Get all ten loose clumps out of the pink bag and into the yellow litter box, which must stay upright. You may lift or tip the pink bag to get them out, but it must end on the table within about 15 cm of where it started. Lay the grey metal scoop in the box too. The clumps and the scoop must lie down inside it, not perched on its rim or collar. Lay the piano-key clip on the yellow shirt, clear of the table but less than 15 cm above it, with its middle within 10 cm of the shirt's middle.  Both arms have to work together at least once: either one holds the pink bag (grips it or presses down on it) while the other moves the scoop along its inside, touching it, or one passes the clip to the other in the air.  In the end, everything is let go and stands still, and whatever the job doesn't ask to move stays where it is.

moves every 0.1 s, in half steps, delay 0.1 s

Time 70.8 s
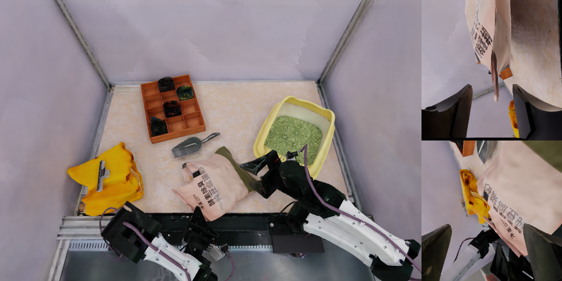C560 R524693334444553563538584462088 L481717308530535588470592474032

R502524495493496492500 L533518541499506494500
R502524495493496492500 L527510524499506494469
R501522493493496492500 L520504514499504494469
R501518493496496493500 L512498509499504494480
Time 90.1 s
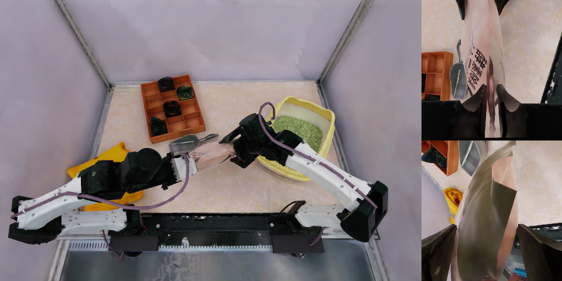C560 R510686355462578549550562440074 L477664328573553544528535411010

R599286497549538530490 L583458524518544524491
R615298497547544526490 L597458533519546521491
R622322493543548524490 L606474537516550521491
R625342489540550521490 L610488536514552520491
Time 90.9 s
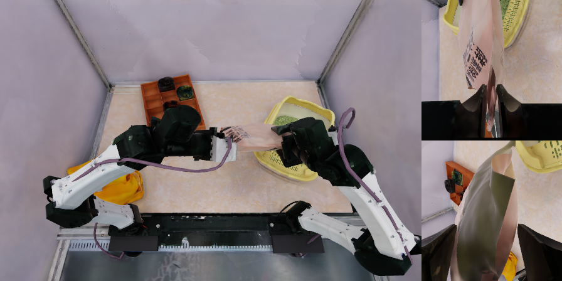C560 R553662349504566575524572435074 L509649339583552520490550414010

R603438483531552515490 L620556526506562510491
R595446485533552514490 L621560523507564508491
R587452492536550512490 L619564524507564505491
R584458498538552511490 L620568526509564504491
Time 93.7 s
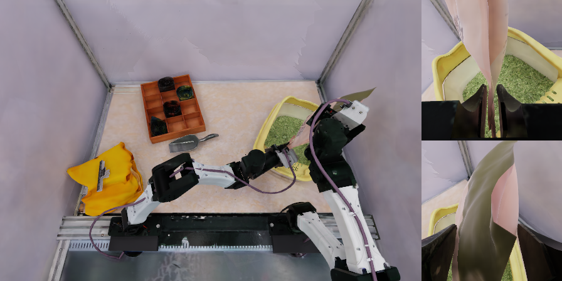C560 R592654365558506581581506442074 L570697363583487555555539426010

R447424500530452447490 L532372505527472425491
R446426498531454448490 L526362506529474429491
R449434499528458456490 L516360505526478437491
R452442500525462463490 L506360503524484445491
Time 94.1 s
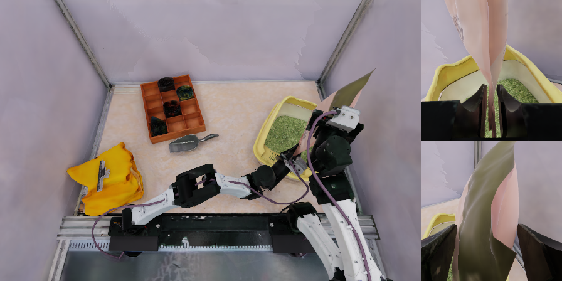C560 R588648363545487589588490454074 L578694362568464564573529439010

R458456503518470476490 L497368502519492457491
R466464505516476484490 L489376501515498466491
R472474507513482490490 L487386501514502472491
R476480507509484492490 L488392500513504474491
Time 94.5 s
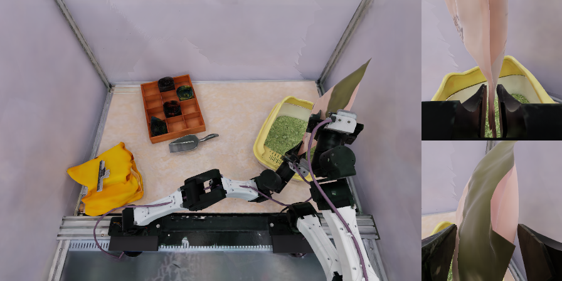C560 R586644362537479591591485460074 L579691363561457567579526445010

R480482505508486493490 L492394498513506474491
R480482505508488493490 L492394498513508474491
R481482504508488493490 L494394497513508474491
R481482504508488493490 L494394497514508476491
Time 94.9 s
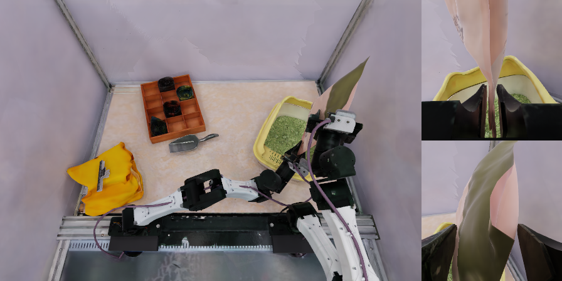C560 R586644363536479591591485461074 L579691363560457567580526445010

R481482504509488495490 L494394497514508476491
R483482503509488495490 L494394497514508476491
R483482503508488493490 L494394497513508474491
R481482504508488493490 L494394497514508476491
R481484504506488494490 L494398497514508476491
R484488504505490497490 L494402497512508477491
R484490504505490497490 L493402495512510477491
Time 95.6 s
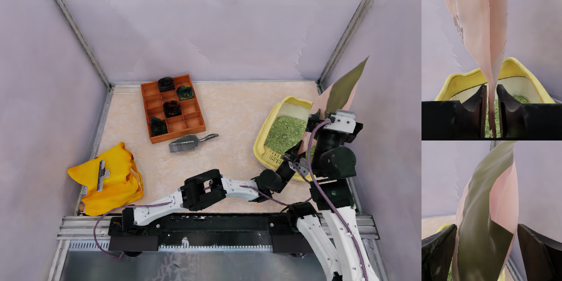C560 R585643362535477591591485462074 L579690363559456567580526446010

R484490504505490497490 L493404495512510477491
R484490504505490497490 L494404497512510477491
R484490504505490497490 L493404495512508477491
R484490504505490497490 L493404495512510477491
R484490504504490495490 L494404497512510477491
R486490503505490497490 L494404497512510477491
R486492503505492497490 L494404494512510477491
R488492502503492498490 L495406496513510479491
R489494504503492498490 L495406496513510479491
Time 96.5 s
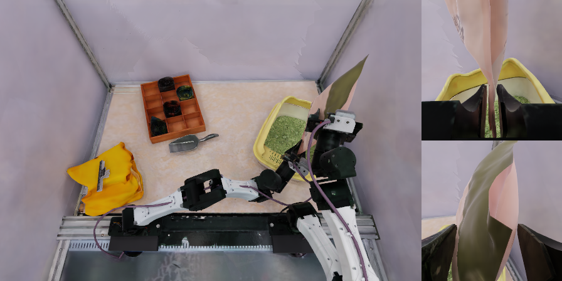C560 R585643363533477591591484462074 L578690363559456568581525446010

R490494503503494498490 L497406495513510479491
R490494503503494498490 L497406495513510479491
R490494503503494498490 L497408495513510479491
R492496502502494499490 L496410493513510479491
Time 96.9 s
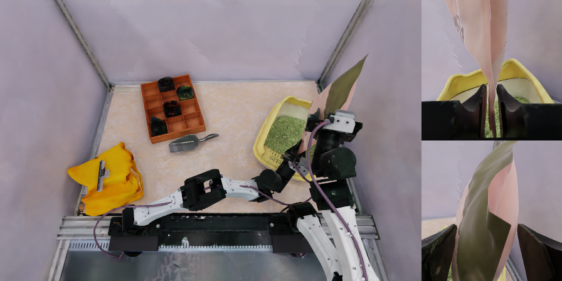C560 R584642363533476591591484463074 L578689363558455568581524446010

R492498502 L496410493513510479491
R492500502 L496412493514510480491
R492500502 L496412493514510480491
R489500501497494506490 L482412489512508489491
R487498498494492515490 L468412484510504497491
R474498494487486530490 L435410470507498512491
R465492490482482542490 L410402459503494526491
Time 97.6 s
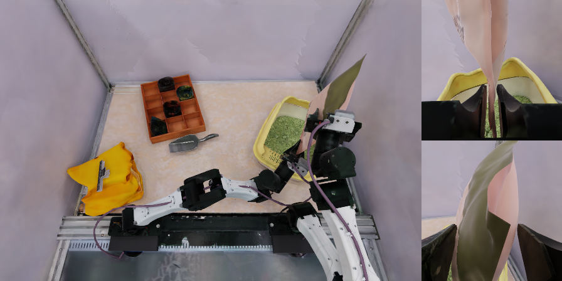C560 R583644363531480593593487466074 L575691363559458569581527448010

R451482482480478555490 L385394448503490537491
R444482479481476564490 L376396444502490545491
R434504480477476568490 L370418440500492548491
R425528485470474570490 L370442440496494550491
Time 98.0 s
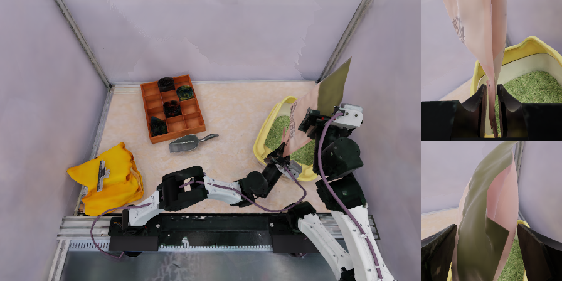C560 R575640362522494597597510479074 L555683356560474576577544454011

R412552490466474570490 L368468441491498553491
R399564493462472572490 L366484442489500554491
R385574496461470573490 L363500444486502556491
R375578495462470574490 L360512444484502557491
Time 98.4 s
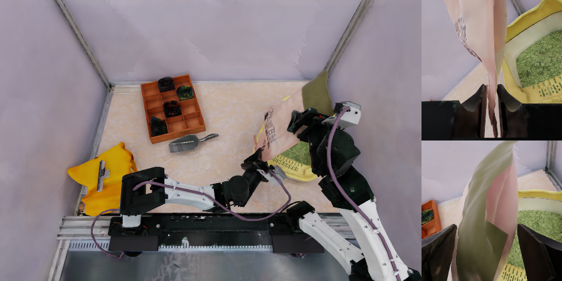C560 R562647362509511599592537487073 L532681348558495581567560456011

R365582493462470574490 L360524444483506555491
R357584491463468576490 L358534445482506554491
R351590488464470575490 L362548447482508554491
R347590485464470575490 L365558448479508553490
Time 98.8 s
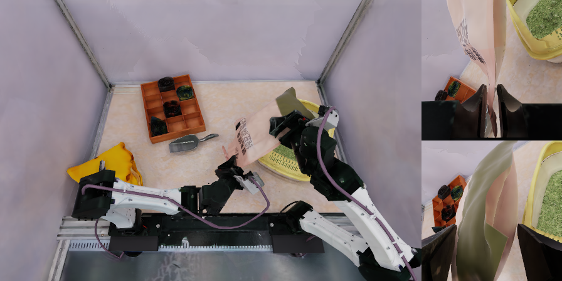C560 R546660362494528596579560488073 L510681341556514582553570453011

R341584479466470574490 L368562449478510551490
R338576477469468575490 L369562448477510550490
R336570471470470577490 L375564449476512548490
R336566466471470579490 L379568449474512547490
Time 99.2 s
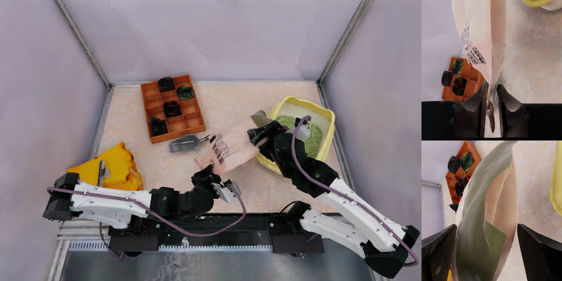C560 R529679361478542588562576480073 L491685333553532578538574444011

R342558461473472578490 L390572452472514544490
R347550458474472577490 L397574455472514544490
R368524462482476570490 L410566463476510539490
R385502471488482564490 L420558472481508536490
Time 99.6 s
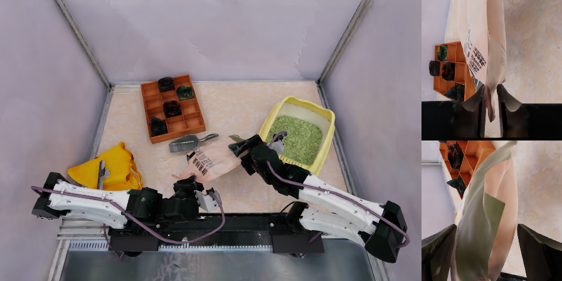C560 R513701356465552578546582466073 L478692326554550568523569431011

R416478485499488551490 L439554486491504528490
R440460499507494542490 L452552497499502526490
R458448510514498533490 L462548506504500523490
R466444517517500530490 L464548509507498524490
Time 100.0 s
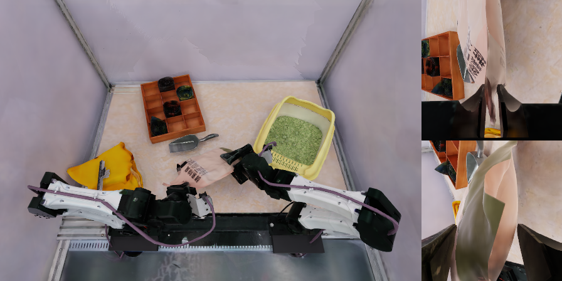C560 R508710353459556572541582460073 L474696323554557562518564425011

R469436518518500529490 L464542509508498523490
R469430518518500529490 L465536508508498523490
R469424518518500529490 L465532511508498523490
R469422518518502529490 L465530511508498523490
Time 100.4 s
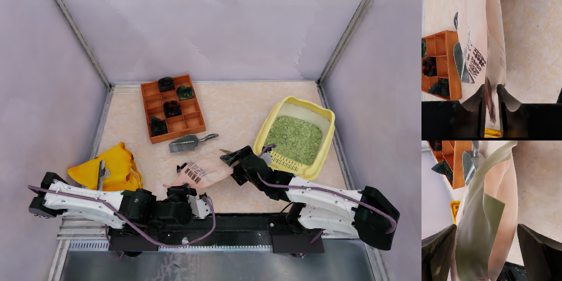C560 R508711352459556572541582460073 L474697323553558562518564425011

R469422518518502529490 L465530511510498522490
R469422518518502529490 L465530511508498523490
R470422519518502529490 L465530511508498523490
R470422519518502529490 L465530511508498523490
R470424519518500529490 L465530511508498523490
R469424518518500529490 L465530511508498523490
R469424518518500529490 L465528511510498522490
R470422519518502529490 L466526510508498523490
R468420520518502529490 L466524510508498523490
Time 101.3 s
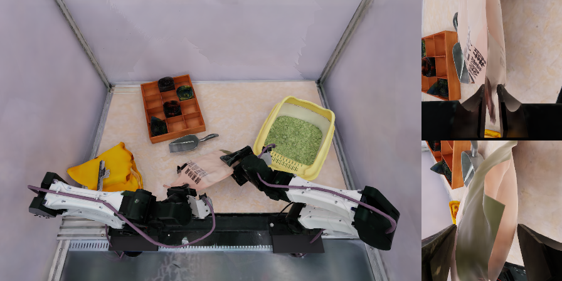C560 R508712352459556572542581460073 L474698322554557562519563425011

R468418520519502530490 L467522512508498523490
R468418520519502530490 L466522510508500523490
R468418520519502530490 L467522512508500523490
R468418520519502530490 L466520510508500523490
R468418520519502530490 L467520512509500525490
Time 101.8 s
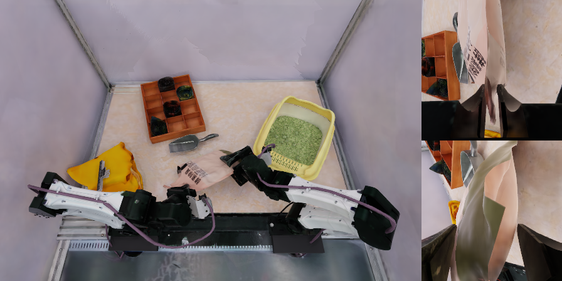C560 R508712352459557572542581460073 L474698322554557562519563425011

R468418520519502530490 L469520511509500525490
R470420519518502529490 L469520511508500523490
R470422519517500530490 L468520509508500523490
R471424518517500530490 L470520508507500524490
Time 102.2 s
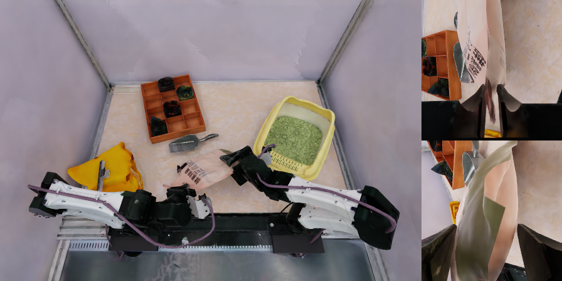C560 R508711352459555573541582461073 L474698323554556563519564426011

R470426517516500528490 L470522508506500522490
R470428517514500529490 L472522507506500522490
R470428517514500529490 L472522507506500522490
R493480513508504509490 L477520508505498518490
R517532509500506491490 L482518508506496510490
R539570501494508478490 L487512510506494503490
R561606493488510463490 L494504510507492496490
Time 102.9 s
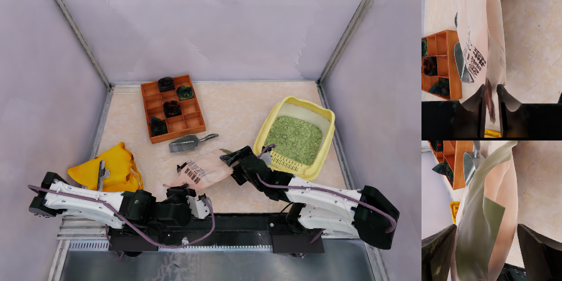C560 R508712352460555573542582461073 L474699323553556563519564426011

R567608492488510459516 L493496513507494496490
R574610488486510455516 L493492513507494496490
R580598475484508456516 L494490510505494497490
R594596459480508452500 L497488511505494497490
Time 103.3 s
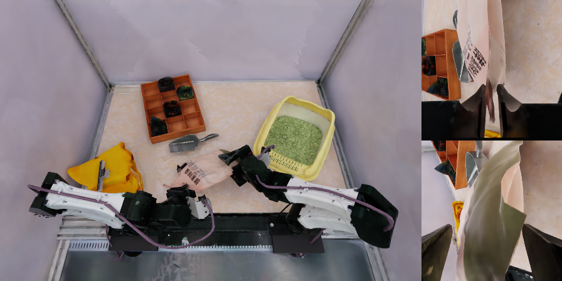C560 R507712353458553574540584463088 L473700323553556563519565427011

R612578434478504453500 L497488511505494497490
R627564419474502455500 L497488511505494497490
R641558411466496460500 L505490504510494501490
R644562409455490461500 L512494498516492507490
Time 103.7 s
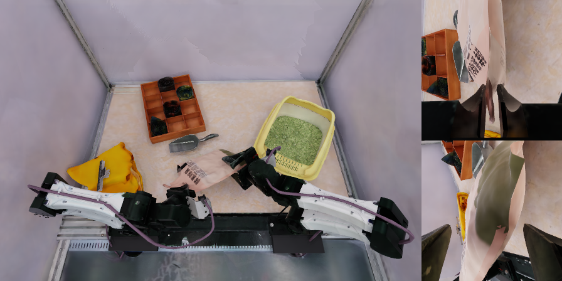C560 R513702345451548573537587467089 L473700323553556564520565427011

R630582422449488458500 L529502486528492521490
R613604432446488453500 L545502477536490528490
R577634445449478442460 L555504471544488533490
R552642457457470440460 L557504470549486534490
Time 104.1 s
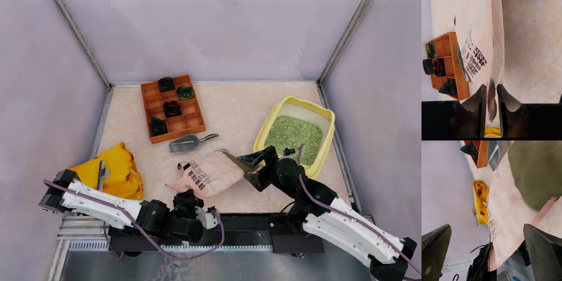C560 R523694341445549568533587465078 L480706318544555571503578437011

R529626479471454436467 L553508472548488532490
R515612498481440437493 L552510475551490533490
R503592514493430439500 L539508480547494535490
R493576520502422446500 L530506483544496537490
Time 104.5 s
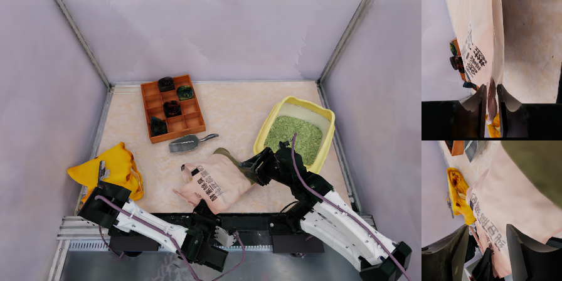C560 R522700345441559556555580474045 L489715311531549581483587454011

R488564519509416451500 L515500489534496536490
R490558519513416454500 L505496493528496533490
R494562522515418453500 L496488500521496525490
R498566522516420452500 L487482505519500526490
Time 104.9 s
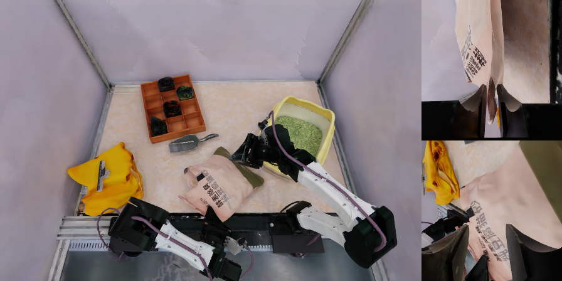C560 R513698354431560541568572512045 L493720308524544586476589461011

R500572521515420450500 L483476510517502525540
R504580519512422447500 L481474511516502523540
R507590517511424446500 L483476510514502524539
R512596509507424443500 L483478507513502523507
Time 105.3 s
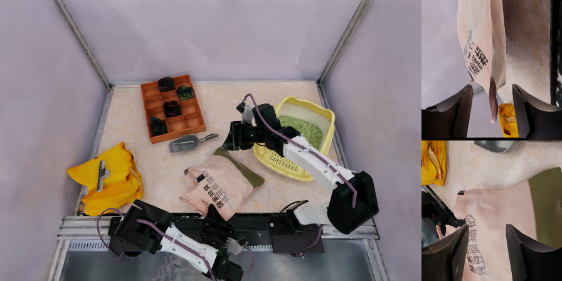C560 R504695367425559531565555552045 L493720308523542587474589464050

R512604500506422441500 L475470489511508519500
R512608498505422440500 L467460470509514516500
R515612498504424438500 L456440438503522510500
R520614498505426435500 L442422418499528503500
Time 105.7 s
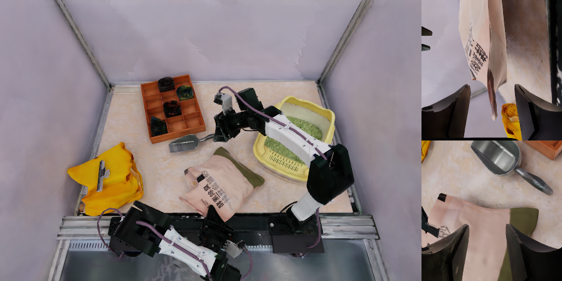C560 R494696378426564519547530583045 L492718303529542586471590466053

R522618499504428434500 L439394436498520501500
R529622498506428433500 L438378464498510504500
R533626502506430430500 L448386497500498509500
R538628502507430427500 L459396509500494512500
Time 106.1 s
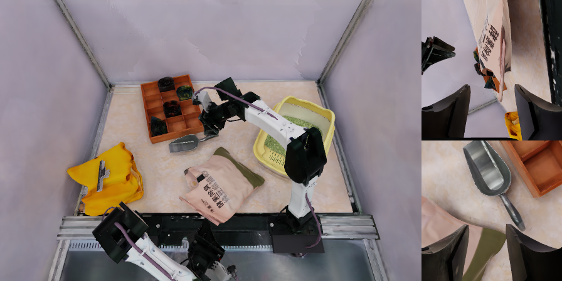C560 R483700387430571511519503598045 L488705292543542580475591466053

R542628501507434427500 L463428512503494514500
R547626498507436427500 L464452513505494518500
R559620490502446430500 L466470512506496519500
R566614483497456433500 L469476511505496518500
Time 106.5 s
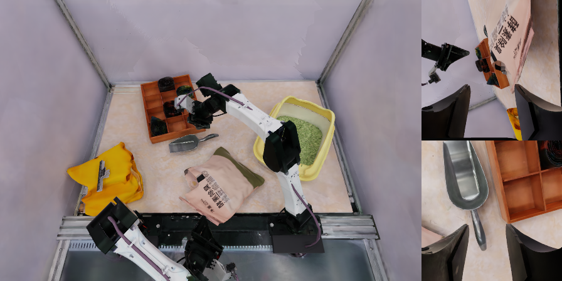C560 R473704396438577510489479597045 L487698293542542580477591465053

R582608470485472437500 L473478509505498518500
R594602459475484443500 L474478508504498516500
R600602450468492447500 L474478508504498516500
R600600450465498451500 L474478508504498516500
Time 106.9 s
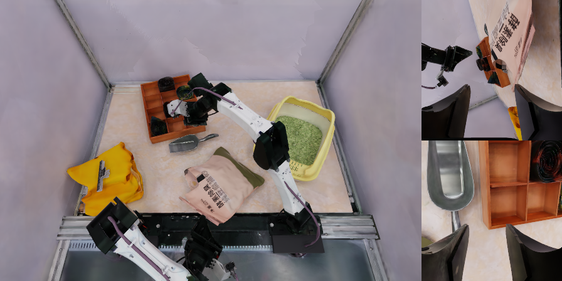C560 R471705398442581511477471593045 L487698293542542580476591465053

R596598450464500453500 L474478508504498516500
R594598451464502453500 L474478508504498516500
R594598451464502453500 L474478508504498516500
R594598451464502453500 L476478507504498516500
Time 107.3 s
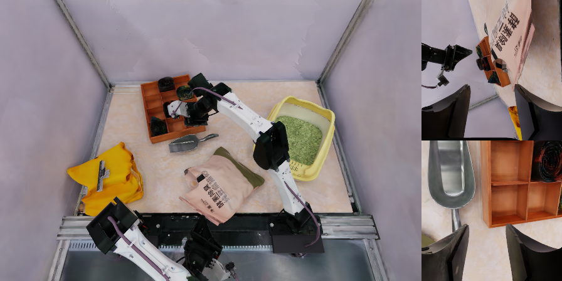C560 R472705398442581511476471592045 L486698293541543580475590465053

R594596451464502453500 L480480509504498511500
R594596451464502453500 L483484510506498510500
R594596451463502454500 L485488511505498509500
R594596451463502454500 L487488510505498509500
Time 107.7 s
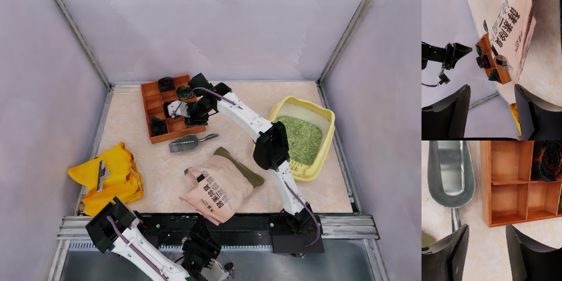C560 R472705398443581511475471592045 L485697293540544580474589464053

R594596451464502456500 L489488509505500509500
R594598451463502454500 L489488509507500508500
R594600451463502454500 L491488508507500508500
R594600451463502454500 L489488509507500508500
R594598451463504454500 L491488508507500508500
R593600450463504454500 L491488508507500508500
R594600451463504454500 L491488508507500508500
R594600451463504454500 L491490508507500508500
R594598451463504454500 L491490508507500508500
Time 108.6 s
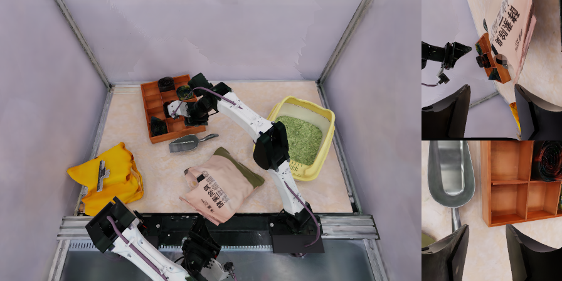C560 R472705398443581511475470592045 L485697293539544581473589464053

R594600451463504454500 L492490507506500506500
R594598451463504454500 L492492507504500507500
R594598451463504454500 L494492506503500505500
R594600451463504454500 L494492506503500505500
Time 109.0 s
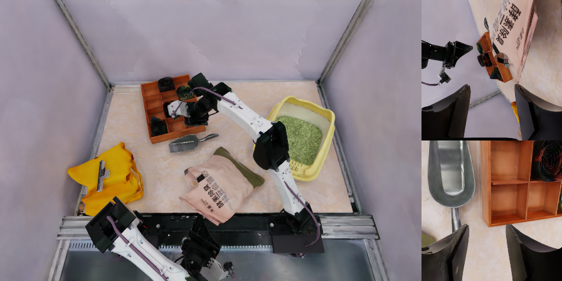C560 R472705398443581511475470592045 L485697293539544581473589464053

R609616441457504448500 L494492506503500505500
R625634432451504442500 L494492506503500505500
R652666416442506430500 L494492506503500505500
R678694400433506418500 L494492506503500505500
R672704403435506422500 L494494506505500504500
R658702410441504428500 L496494505
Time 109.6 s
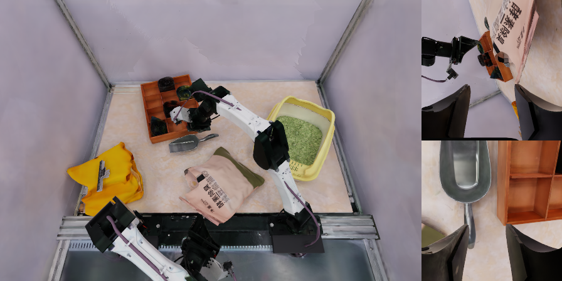C560 R478717393453588503473483595045 L484696293539544581472589465053

R637682425449504439500 L498498504
R618660436456502447500 L498498501
R606638440462502453500
R603626442464502456500
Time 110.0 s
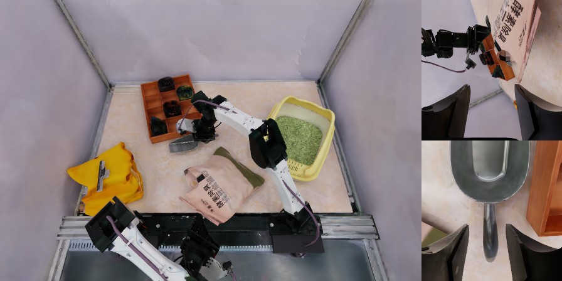C560 R481732392459591498473491596045 L484696294538544582471589466053

R607620437464502456500
R610614435461502455500
R612606434460502454500
R613598432460502454500
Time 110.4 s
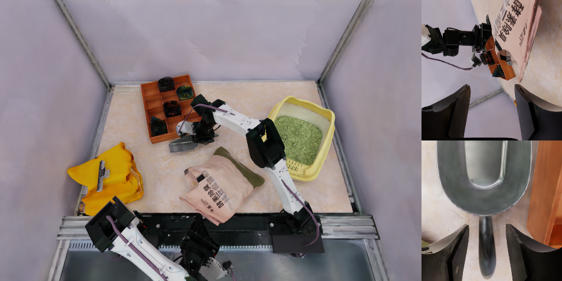C560 R480737393459591499473489596045 L484695294538544582471589466053

R615592431460502454460
R616586430460502454460
R618584429460502454468
R617584427460502454484
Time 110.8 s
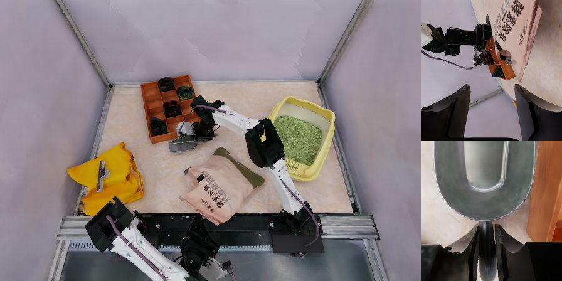C560 R480738393459591499473489596017 L484695294538544582471589466053

R617584427460502454484
R617584427460502454484
R620558423458502455490
R623534417458504455490
R627488403458508457490
R632444393459514459490
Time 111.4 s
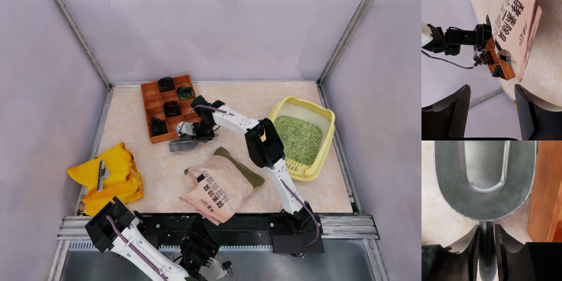C560 R480738393459591498473490596017 L484695294538544582471589466053

R651402380459526464490
R655362380465536471490
R669352384473550476490
R683362385474562478490
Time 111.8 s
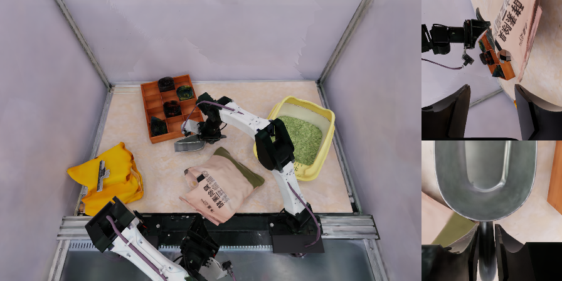C560 R492720384461592499484495599017 L484695294538544582471589466053

R699396385471572477490
R706426386468580477490
R711452390468588477490
R712464392468592479490
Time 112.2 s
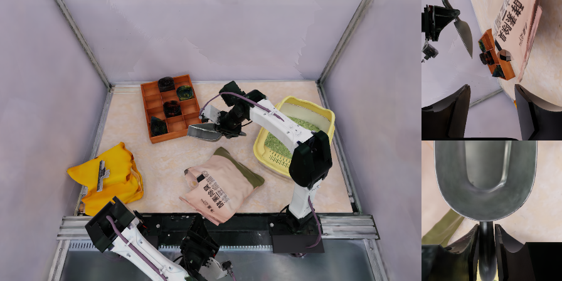C560 R513700377458589515519492598017 L484695293538544582471589466053

R709474398469594481490
R704484401468596484490
R694500404464596486490
R683514406461596488490
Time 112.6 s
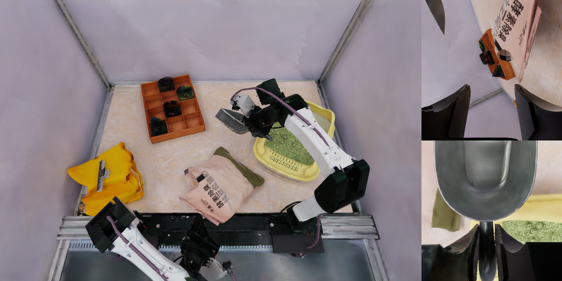C560 R538689374465586536561492579017 L484696293538544582471589466053

R672530410457596490490
R661542411456594491490
R645560416454594492490
R633572418452594493490
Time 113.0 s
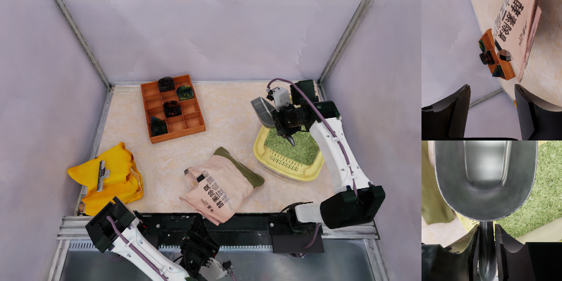C560 R561687373482586547590495544017 L484696293538544582471589466053

R613592424452590493490
R601604434454588492490
R577608441456576491490
R561606445457566492490
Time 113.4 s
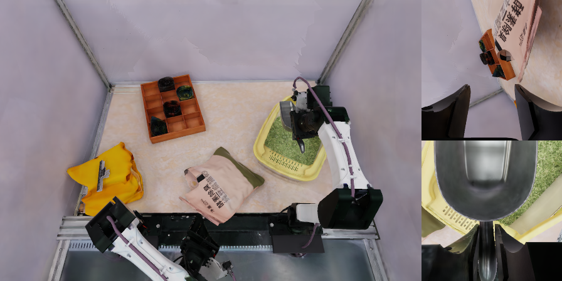C560 R575695372499589545600498506017 L484696294538543582471589466053

R542586444459546493490
R532566438462532494490
R523546432464520493490
R521540428465514495490
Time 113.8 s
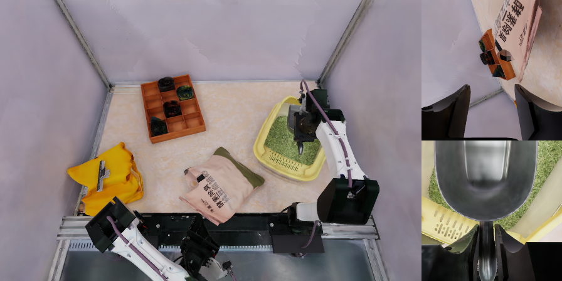C560 R577701374506590543600498490017 L484696294538543582471589466053

R519542425462512494490
R518542423460510495490
R517544421460508495490
R519544420460508495490
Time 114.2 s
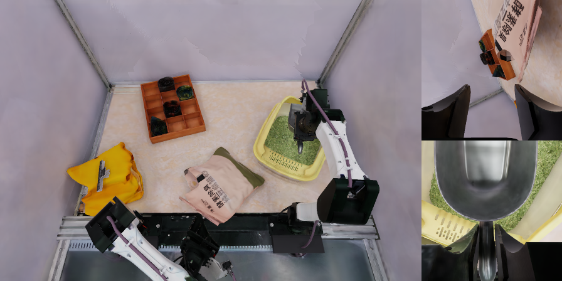C560 R577701374506590544599498489017 L484696294538543582471589466053

R519544420460508495490
R517544421460508495490
R517544421460508495490
R517544421460508495490
R519544420460508495490
R519544420460508495490
R516540422461506497490
R513536426463506496490
